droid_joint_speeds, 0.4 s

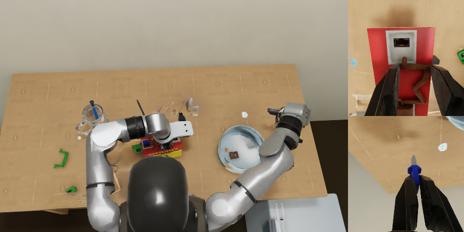R joints -98 -70 126 61 -69 -55 -31, 311 -396 152, 34 -8 -94, 25 97 1, 6. L joints -105 25 -86 8 -83 72 -14, 255 -24 119, 2 -16 -99, -99 -15 0, 33. Camera -42 -15 1046, 39 -3 -92, -4 -100 1

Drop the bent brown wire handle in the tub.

[0.00, 0.00, 0.00, 0.00, 0.00, 0.00, 0.00, 1.00, -0.06, -0.20, 0.00, 0.24, 0.04, 0.01, -0.09, 1.00]
